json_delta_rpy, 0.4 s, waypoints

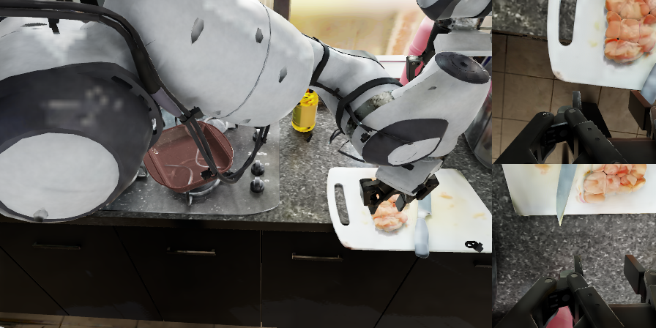R 604 -360 242, 0 0 -100, -1 100 0, 46. L 345 -235 146, 13 -1 -99, 16 -99 3, 52. Camera -103 0 713, 70 7 -71, 7 -100 -3

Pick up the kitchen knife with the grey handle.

{"right": {"position": {"x": 0.4, "y": -0.1, "z": -0.3}, "grip": 0.52}, "left": {"position": {"x": -2.5, "y": -111.3, "z": -53.2}, "rotation": {"roll": 2.3, "pitch": -3.9, "yaw": -24.3}}}
